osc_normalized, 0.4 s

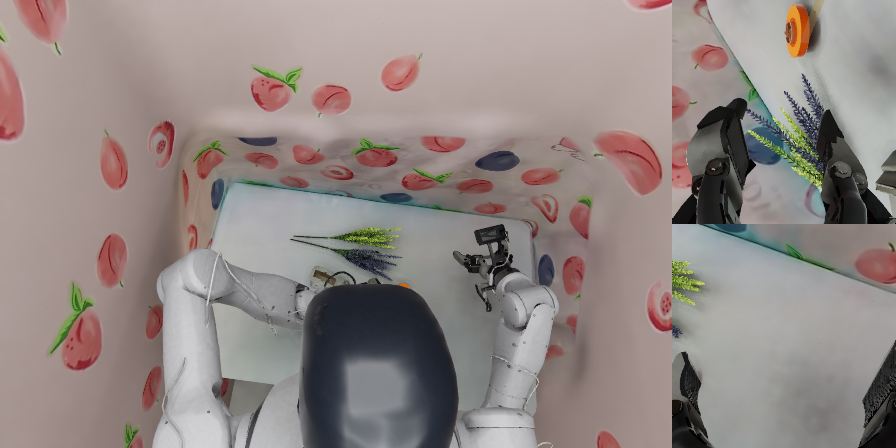R 459 -347 209, 78 22 -59, 27 -96 0, 121. L 358 -76 101, 32 -79 -53, -12 52 -84, 49. Camera 69 34 1273, 39 0 -92, 2 -100 1

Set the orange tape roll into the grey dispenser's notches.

[0.000, 0.000, 0.000, 0.000, 0.000, 0.000, -1.00, 0.024, -0.289, -0.198, 0.008, -0.006, -0.270, 0.21]
